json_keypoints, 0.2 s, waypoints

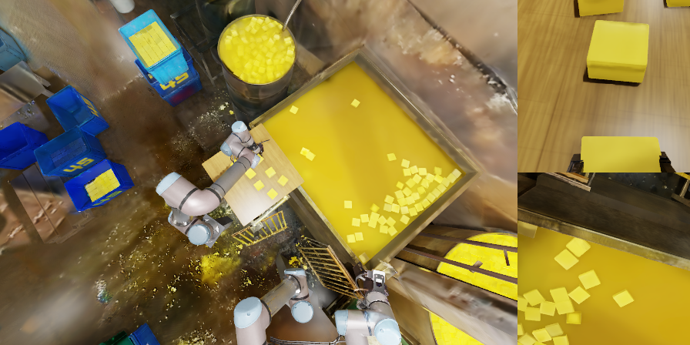R 375 -409 1071, 49 0 -87, 2 100 1, 88. L 575 338 745, -12 -52 -85, -98 21 1, 50. Camera 323 160 2077, 13 9 -99, 57 -82 0
{"right": {"points": [316.2, -409.4, 1175.3, 373.9, -463.1, 1070.0, 376.2, -355.6, 1071.4]}, "left": {"points": [590.2, 400.5, 847.0, 541.1, 345.7, 745.9, 609.6, 330.8, 745.1]}}

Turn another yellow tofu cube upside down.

{"left": {"points": [592.8, 411.7, 836.4, 541.9, 346.0, 743.0, 610.3, 331.0, 742.5]}}
